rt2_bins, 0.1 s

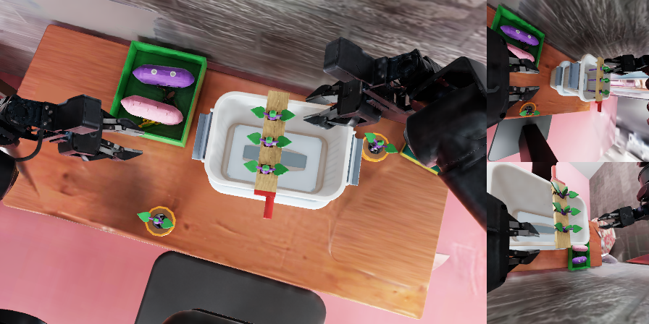R 461 -30 239, -17 60 -78, 98 11 -14, 29. L 322 264 224, 16 -69 -71, -97 -23 0, 29. Camera 203 27 1049, 17 5 -99, 27 -96 0

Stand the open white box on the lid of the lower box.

0 129 127 138 128 128 128 183 128 128 128 128 128 128 183
